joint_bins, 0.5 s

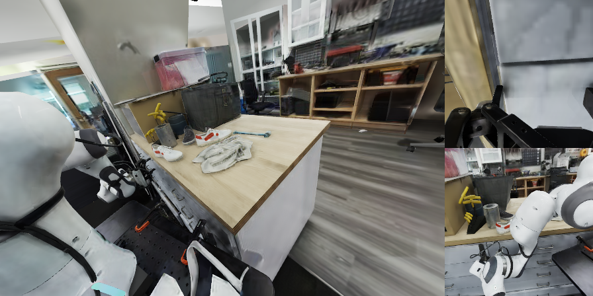R joints 64 93 3 -54 -117 106 63, 604 -502 -93, 8 -100 -4, 8 4 -100, 88. Camera -361 -53 379, 52 -72 -47, -85 -47 -22

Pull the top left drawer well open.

132 125 131 123 132 124 128 254
